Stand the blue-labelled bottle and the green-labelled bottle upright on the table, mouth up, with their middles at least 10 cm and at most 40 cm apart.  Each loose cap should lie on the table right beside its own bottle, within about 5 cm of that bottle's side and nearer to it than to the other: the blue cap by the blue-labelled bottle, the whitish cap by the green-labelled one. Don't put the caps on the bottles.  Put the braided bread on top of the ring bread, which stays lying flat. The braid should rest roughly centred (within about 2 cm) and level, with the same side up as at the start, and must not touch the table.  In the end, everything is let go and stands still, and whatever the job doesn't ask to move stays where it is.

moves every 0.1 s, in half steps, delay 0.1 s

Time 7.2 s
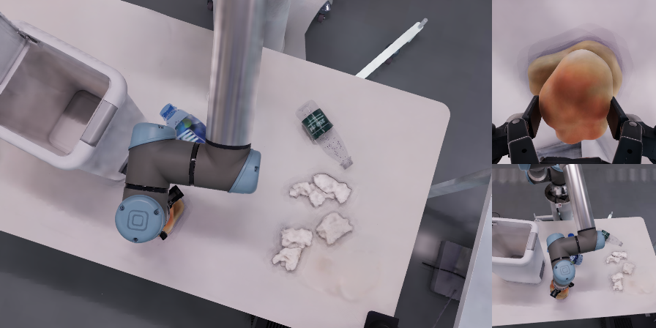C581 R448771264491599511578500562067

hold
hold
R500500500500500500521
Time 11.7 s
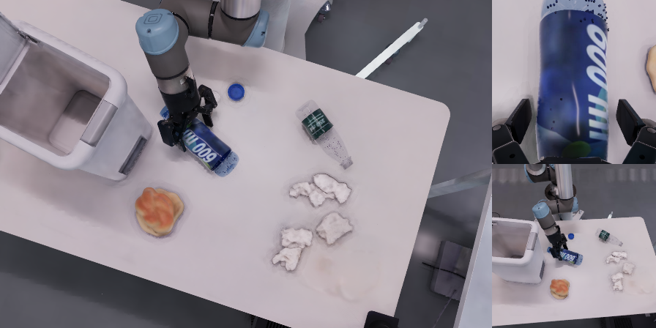C581 R470774303517584448564531571068

R500500500500500500460
R499500501500500500460
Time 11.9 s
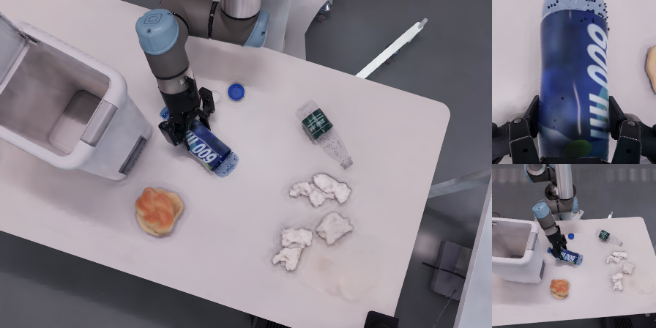C581 R470774303517584448564531571065

R499500501500500500460
R504480507501500501460
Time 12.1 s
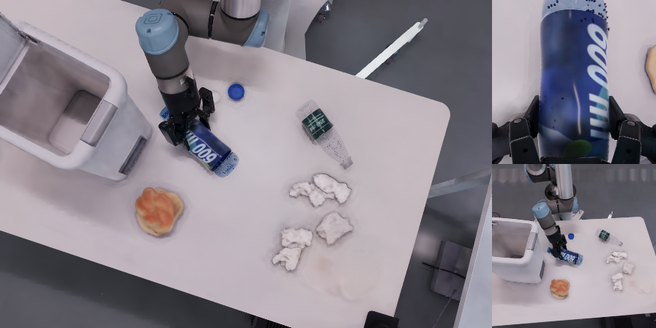C581 R470774303517584448564531571065

R510460510
R522420523504500504490
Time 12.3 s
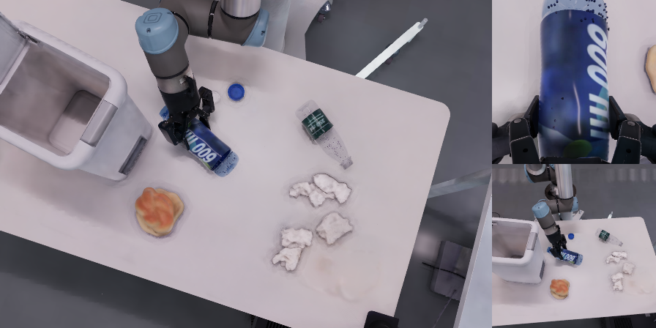C581 R470772304517584449564531571065

R532398530508498509490
R549390542525496526490
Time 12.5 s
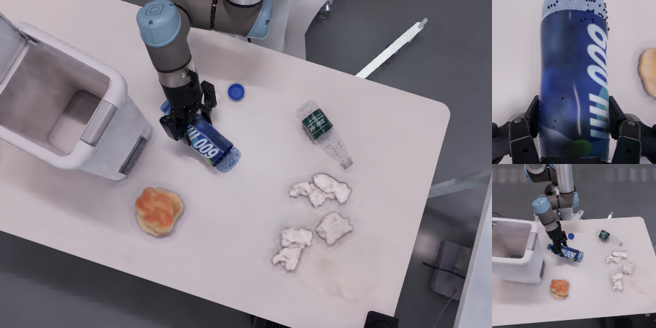C581 R472765306516585450563530571065

R557404545539496540490
R561426544550496552490
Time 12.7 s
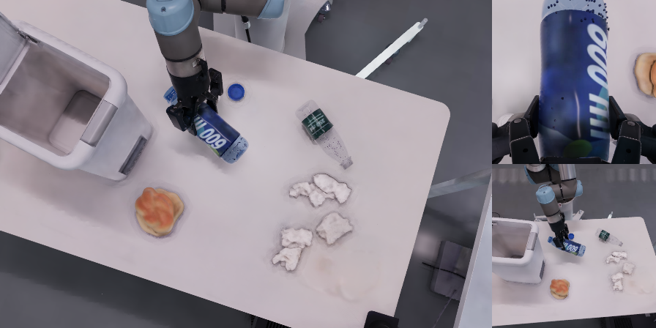C581 R477756310509590458560529575065

R557444542551498553490
R556464538554500553490
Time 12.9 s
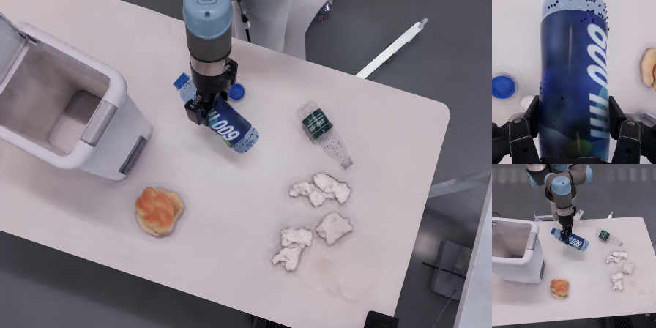C581 R482749314493596473554526580065

R554470537554502553490
R554480534555504555490
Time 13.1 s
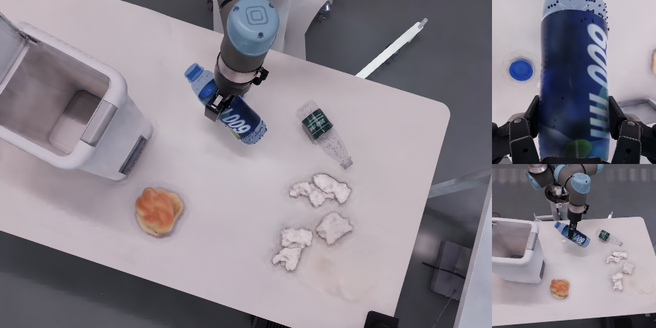C581 R487746318477597490550520584065

R553484535554506556490
R552492534553508558490
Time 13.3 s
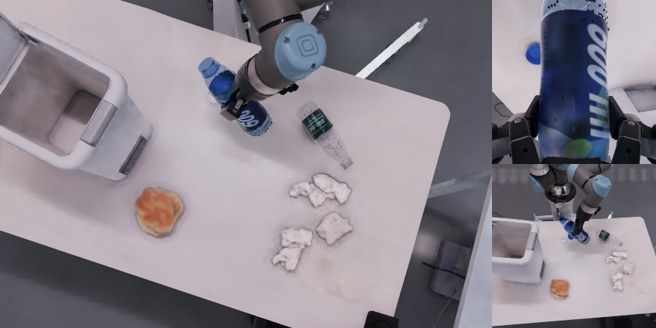C581 R492744321460591508548514586065

R552494534553510558490
R552510531551510556490
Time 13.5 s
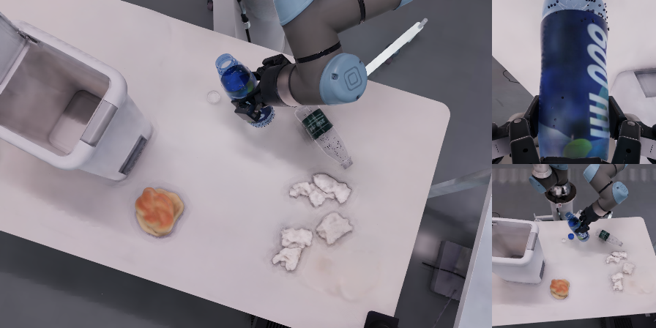C581 R497743324444580524549508587065

R552520531547512555490
R539540523533508540490
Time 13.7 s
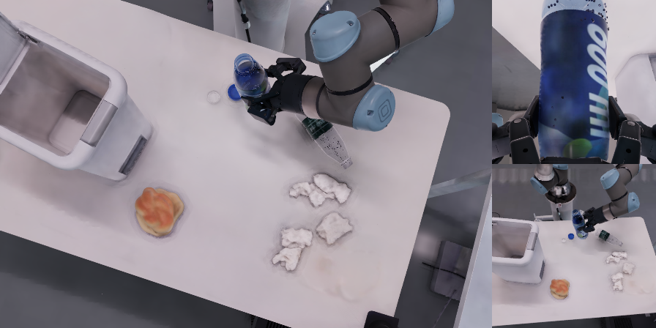C581 R501744327433563538551503586065

R525548515519506526490
R508544506508502509490
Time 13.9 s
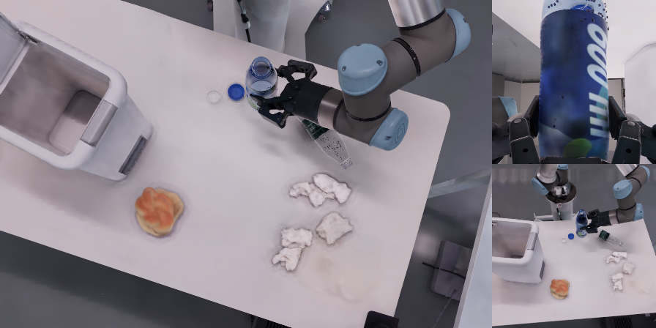C581 R505748329427550546553501585065

R504532502
R500514500
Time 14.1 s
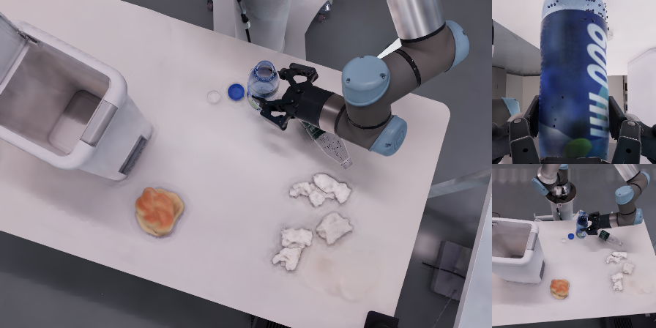C581 R506752330426547547554500584065

R499506501
hold
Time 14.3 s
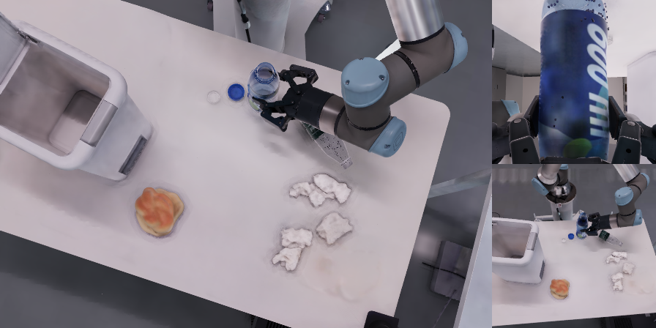C581 R506753329426547547554500584065

hold
R499502501
R500504500
R500506500
R500506500
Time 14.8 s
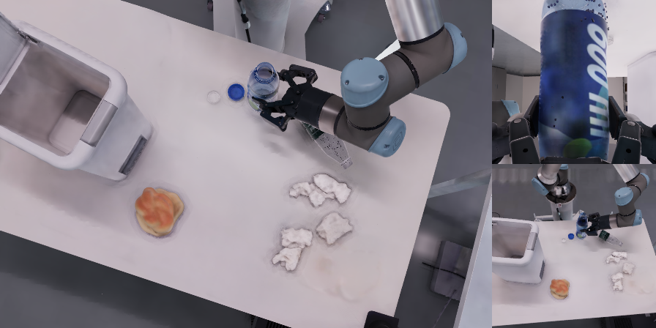C581 R506753330426547547554500584065

R500506500
R500500500
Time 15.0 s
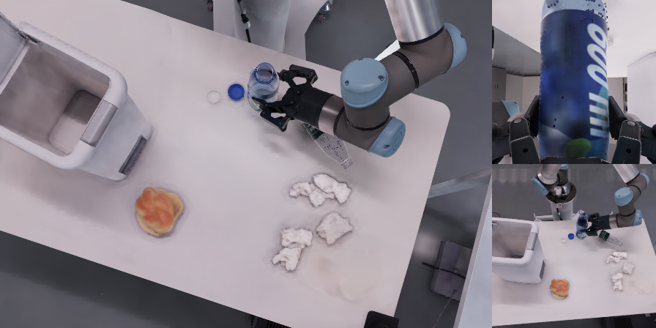C581 R506754330426547547554500584065

hold
R500498500
hold
R500498500500500500522
R500498500500500500522
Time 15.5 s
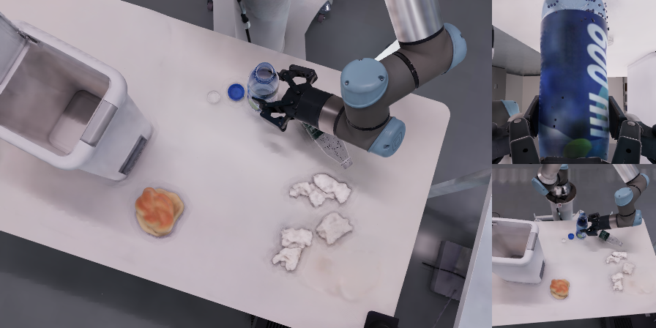C581 R506754330426547548554500584065

R500498500500500500522
R500498500500500500515
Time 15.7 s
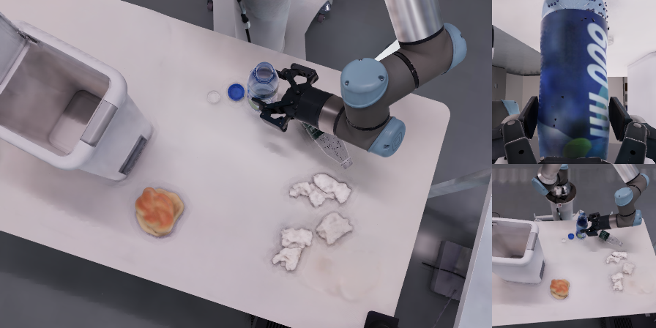C581 R505753330426547548554500584078

hold
hold
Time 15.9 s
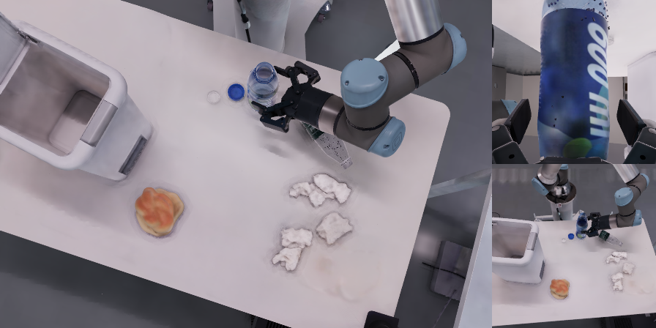C581 R505753330425547548554500584086

hold
R514492489
R527484482
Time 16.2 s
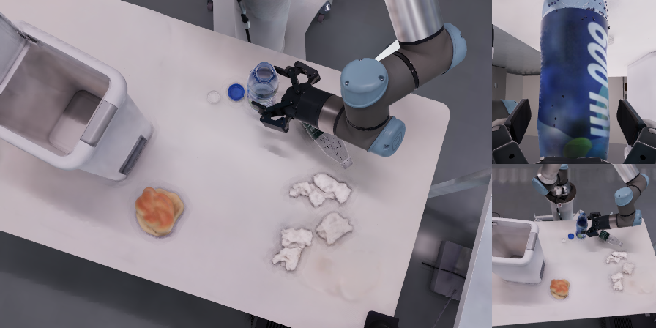C581 R506753330426547548554500584086

R553468466
R569458459
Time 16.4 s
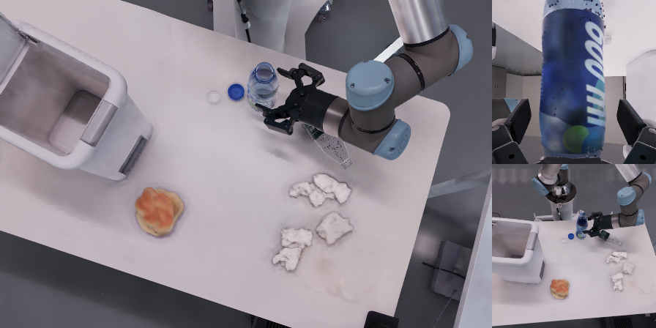C581 R509750327426547548554500584086

R589466445493508490500
R599480441486516480500
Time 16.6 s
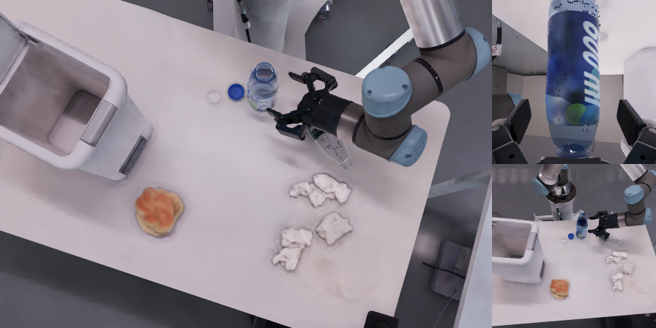C581 R515747323426548548554500584086

R596508447475528468500
R584528455470534463500
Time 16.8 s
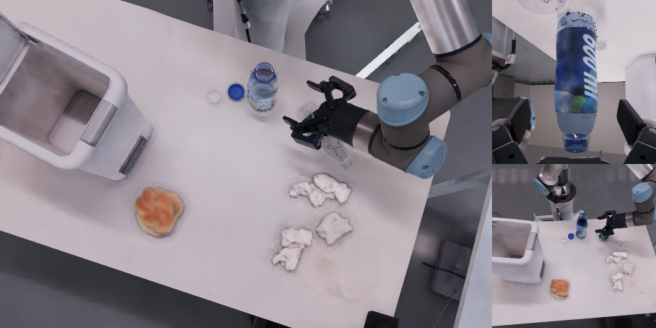C581 R524746318433556549559500581086

R570550463463538461500
R566554465461536462500
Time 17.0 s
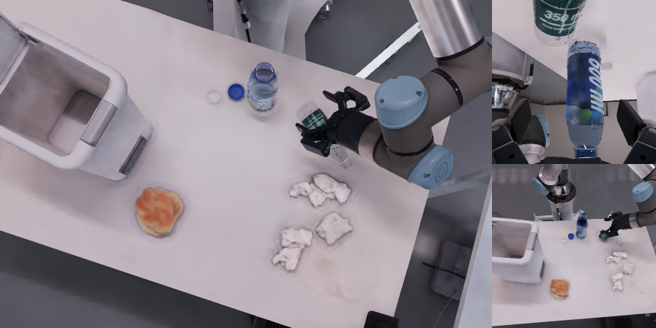C581 R532749314446568550568500573086

R550562474468530472500
R537564481475522480500
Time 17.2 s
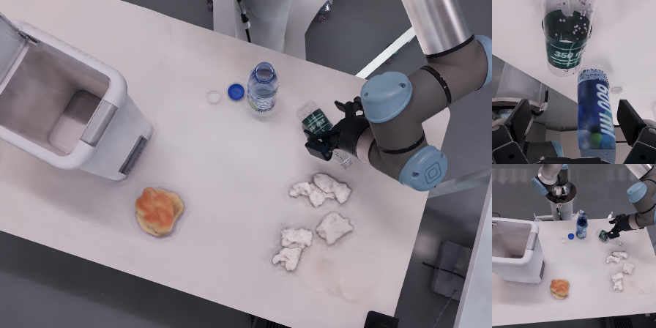C581 R538754311460579546576500565086

R520556489487512490500
R509546497494506494500
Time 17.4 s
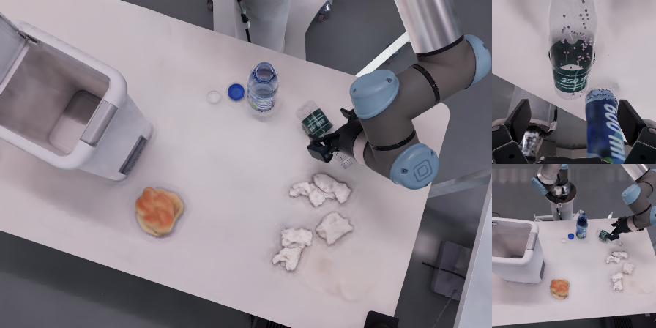C581 R541760309468585542580500560086

R501524499
R499512501
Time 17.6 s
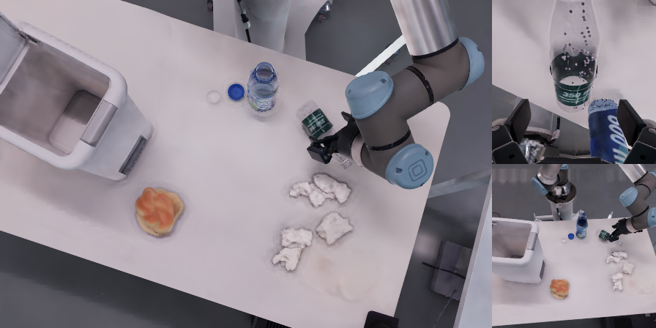C581 R541763309470586542581500559086

hold
hold
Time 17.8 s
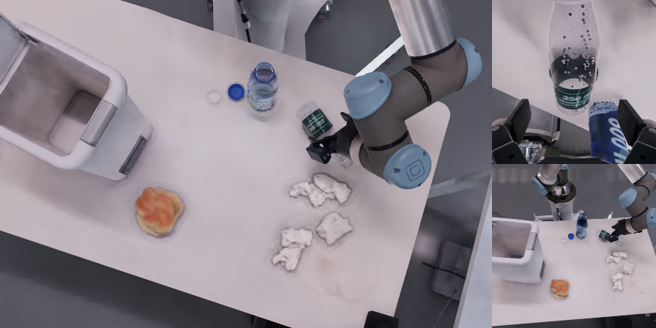C581 R541764309470586542581500559086

hold
R500524500
R501546501
R501564501
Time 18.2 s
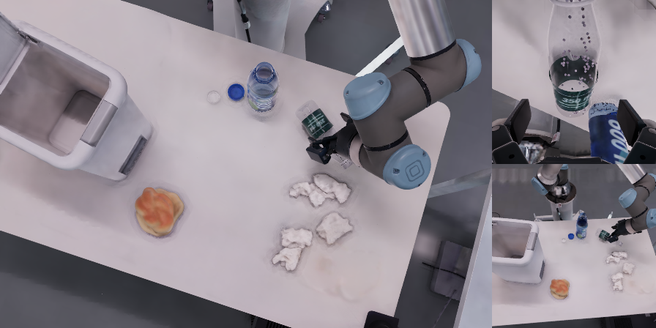C581 R541766309470586542581500559086

R501564501
R500552500
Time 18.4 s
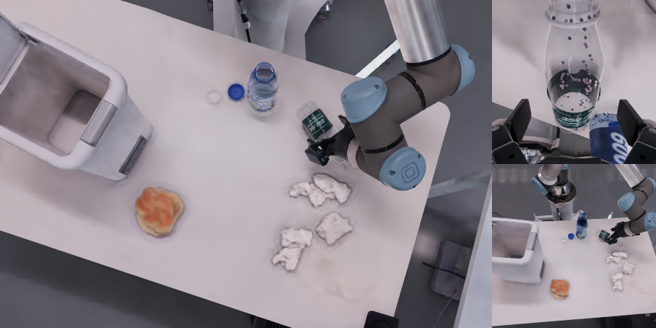C581 R542773309470586542581500559086

R499536501
R499518501
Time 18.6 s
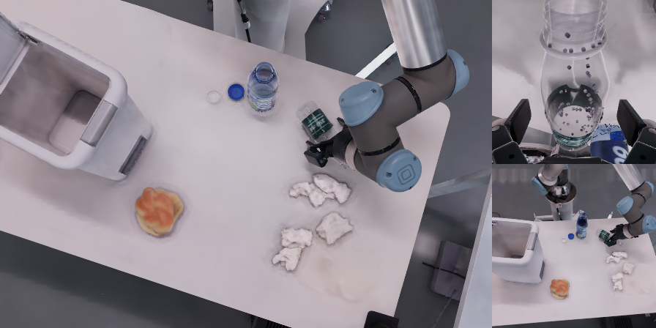C581 R542776309470586542581500559086

R499508501
hold
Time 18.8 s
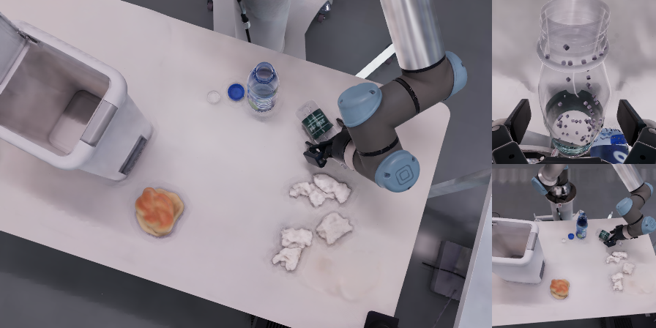C581 R541778309470586542581500559086

hold
hold
R500502500501498501460
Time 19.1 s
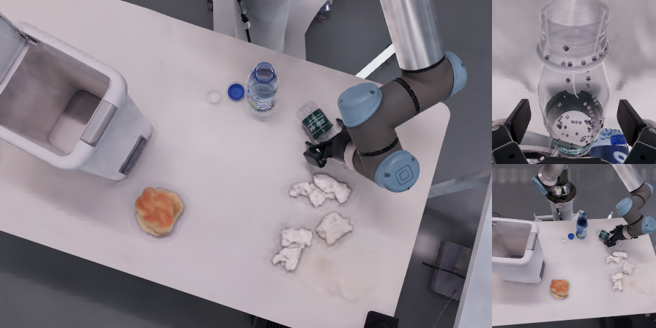C581 R541778309470586542581500559086

R500502500500498500460
R500500500499500501460
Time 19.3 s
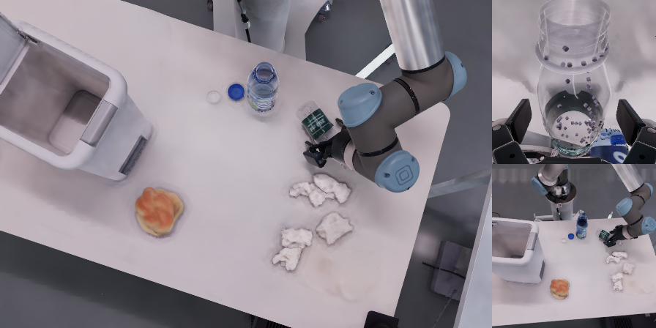C581 R541778309470586542581500559077

R503500500499500501460
R503498500500500500460
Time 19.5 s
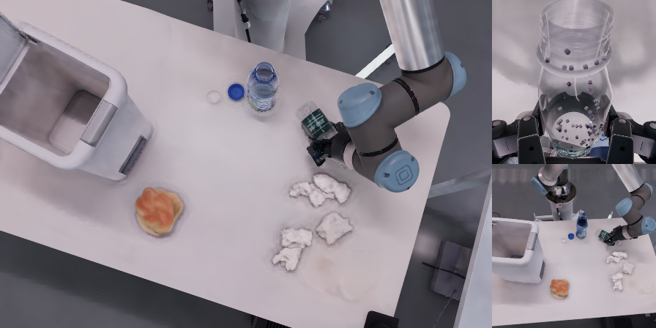C581 R541778309469586542581500559054

R503498500500500500460
R501498499499500499460
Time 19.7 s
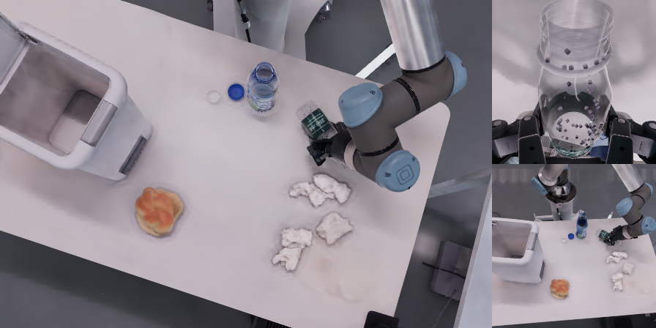C581 R541778309469585542580500559053

hold
hold
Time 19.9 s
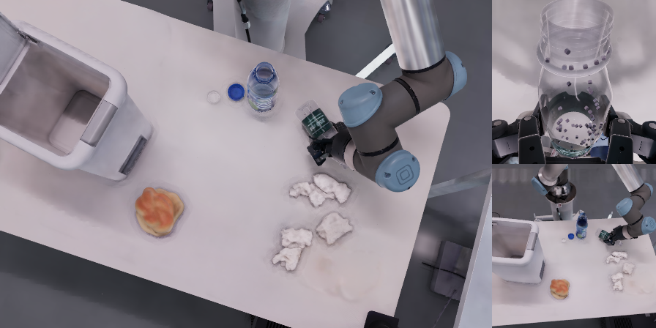C581 R541778309469586542581500559053

R501478499
R501458499
